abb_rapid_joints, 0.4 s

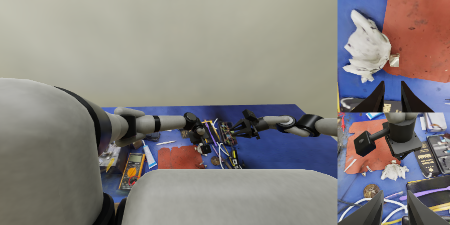R joints -52 76 -82 -87 38 -33 -53, 382 -252 188, 6 78 -62, 100 -7 1, 27. L joints -41 8 -77 -79 -50 -5 -70, 406 -96 39, 0 -1 -100, -28 96 -1, 20. Torso joints 705. Base. Camera 65 61 659, 69 1 -72, 0 -100 -1
T_ROB_R: MoveAbsJ [-52.2,76.2,-82.4,-86.6,38.4,-33.2,-52.8], vmax, fine, tool0;
T_ROB_R: g_MoveTo 27.3;
T_ROB_L: MoveAbsJ [-40.6,8.3,-77.1,-78.9,-49.6,-5.3,-70.1], vmax, fine, tool0;
T_ROB_L: g_MoveTo 19.6;
Set_torso [704.7];
Set_base [0.0,0.0,0.0];

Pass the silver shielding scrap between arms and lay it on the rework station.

T_ROB_R: g_MoveTo 28.2;
T_ROB_L: MoveAbsJ [-40.0,7.9,-77.2,-77.3,-50.5,-6.1,-69.2], vmax, fine, tool0;
T_ROB_L: g_MoveTo 20.6;
